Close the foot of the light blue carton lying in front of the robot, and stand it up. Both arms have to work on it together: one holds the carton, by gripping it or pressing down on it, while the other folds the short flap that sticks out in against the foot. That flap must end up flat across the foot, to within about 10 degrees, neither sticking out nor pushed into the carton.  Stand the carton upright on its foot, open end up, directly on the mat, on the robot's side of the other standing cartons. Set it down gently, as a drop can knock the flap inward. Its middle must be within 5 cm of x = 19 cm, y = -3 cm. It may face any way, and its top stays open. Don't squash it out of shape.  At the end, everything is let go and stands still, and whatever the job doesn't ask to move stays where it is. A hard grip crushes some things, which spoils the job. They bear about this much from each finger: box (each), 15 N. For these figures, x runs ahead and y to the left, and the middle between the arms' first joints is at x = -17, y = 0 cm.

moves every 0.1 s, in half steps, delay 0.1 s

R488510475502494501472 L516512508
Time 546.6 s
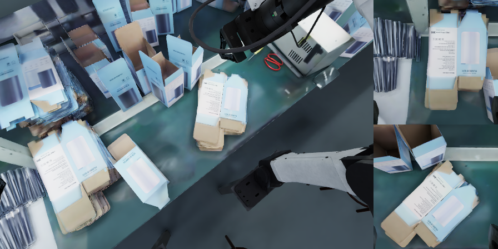C567 R531577328474589538582498558098 L418576248473588538580499560098

R475518447502488501472 L532526517
R469522428502484504487 L543532522
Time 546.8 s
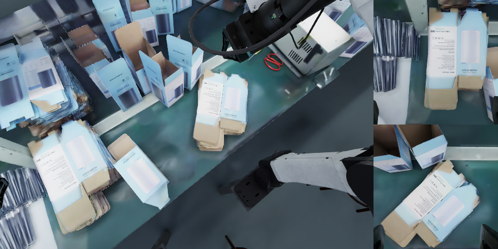C567 R530579326474589537581499559078 L419578249474589538580499560098

R466516422506484506472 L546526517500494500500
R468518423506486506472 L545524516498490499500
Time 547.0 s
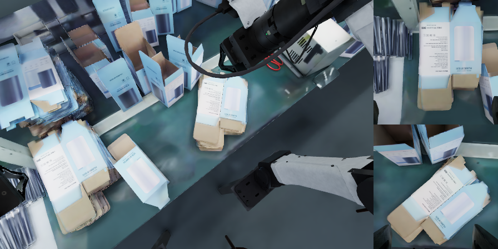C567 R527581320471589536577499564064 L423582251475589537582499558098

R469520424502486504487 L540524515497490498500
R470522427502488504472 L538526516493488493500
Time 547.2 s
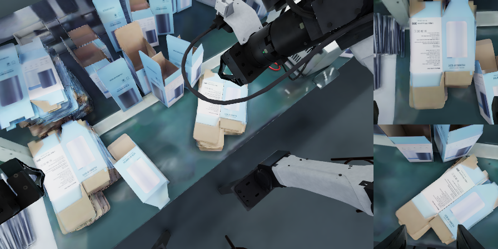C567 R524583313468588535573500569044 L428584253477590536582499557098

R469524428505488503472 L538526516490486491500
R470524429503490502487 L538530516486486488500
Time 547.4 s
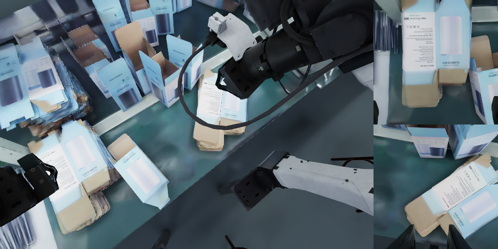C567 R521585307465588533568500573023 L431586255478591534582498558098

R473524429502492504483 L537538517483486486500
R472524430504494505483 L537536517483486486500
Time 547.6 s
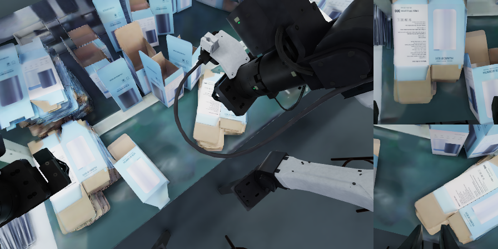C567 R518587300462587531564500577010 L435589256481594530581498559098

R473524433504494505500 L539534517485488487500
R473524436504494505500 L539534517485488487500
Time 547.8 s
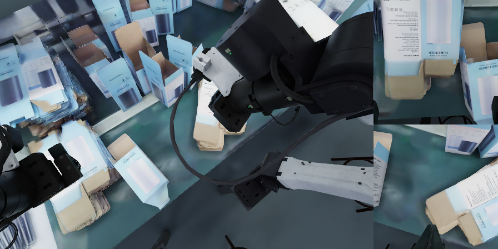C567 R515589293460587529559500581000 L438592258484596524580498560098

R473524436504496505500 L539534517485488487500
R475526437504496505500 L539534517483488486500
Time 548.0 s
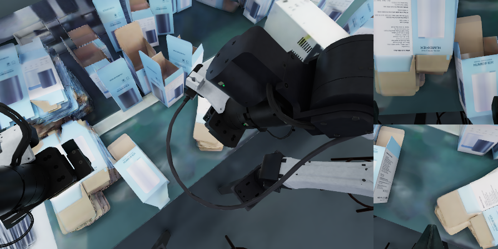C567 R512591286458586528554500584000 L442595260488597520580498560098

R473526440504496505500 L538536519483488486500
R470528441504496505500 L540534520485488487500
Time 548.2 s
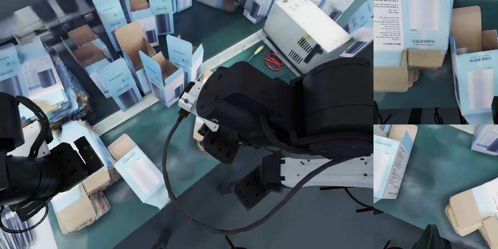C567 R509594280456586526550500587000 L445599261491599514579498562098

R469528443504496505500 L541532521486488485500
R465534445504496505500 L541532521486490485500
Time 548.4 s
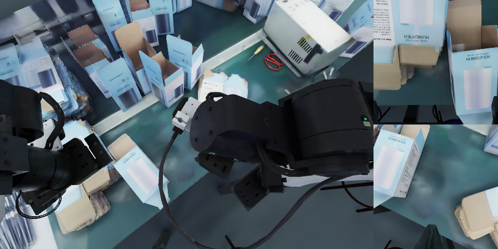C567 R506596274453585524546500589000 L448602263494599509578500563098

R464538447504494505500 L541534521484490484500
R463540448505492503500 L542534524486490485500
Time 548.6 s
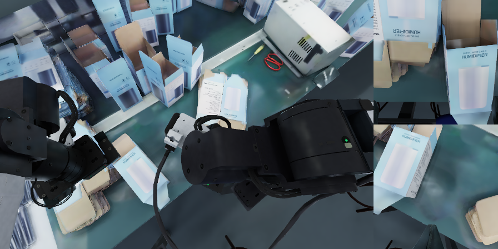C567 R502598269451584522543501590000 L451606264497600503577500564098

R461544450506492502500 L542534524487490484500
R460546451506490502500 L541534525487490484500
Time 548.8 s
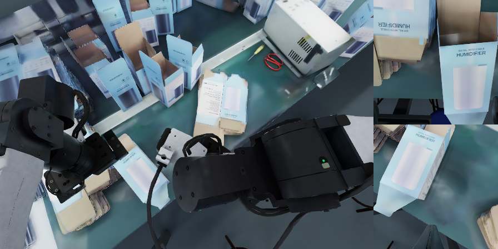C567 R499602263449584521539501592000 L454610265501600498576501565098

R464546457506490502500 L538530523488490485500
R477532473506494502500 L530518520493492488500
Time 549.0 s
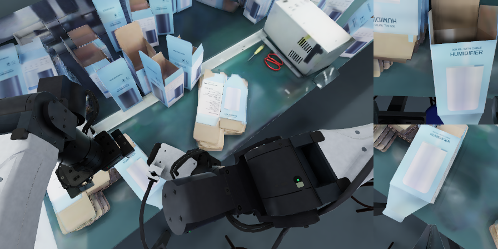C567 R494605259448583519535501594000 L457614266504600493575502566098

R480528479 L525512520497492491500
R479526481 L521510519497494491500
